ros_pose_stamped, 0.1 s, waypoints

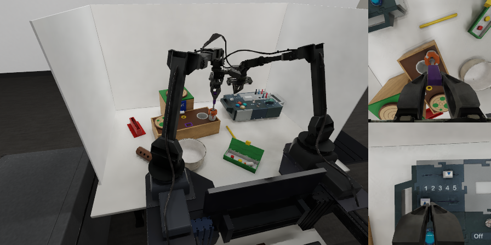R 539 -213 145, 33 0 -94, -5 -100 -2, 0. L 363 -1 238, -1 -5 -100, -95 30 -1, 23. Camera -402 323 664, 79 -17 -59, -21 -98 0
right_pose: {position: {x: 0.5389, y: -0.2130, z: 0.1455}, orientation: {x: -0.985, y: 0.028, z: -0.168, w: 0.004}}
right_gripper: {position: 0.0000}
left_pose: {position: {x: 0.3631, y: -0.0014, z: 0.2383}, orientation: {x: 0.590, y: -0.807, z: 0.018, w: 0.017}}
left_gripper: {position: 0.0233}

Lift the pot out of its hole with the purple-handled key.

right_pose: {position: {x: 0.5387, y: -0.2130, z: 0.1449}, orientation: {x: -0.985, y: 0.029, z: -0.167, w: 0.004}}
left_pose: {position: {x: 0.3633, y: -0.0007, z: 0.2335}, orientation: {x: 0.592, y: -0.806, z: 0.011, w: 0.018}}
left_gripper: {position: 0.0000}
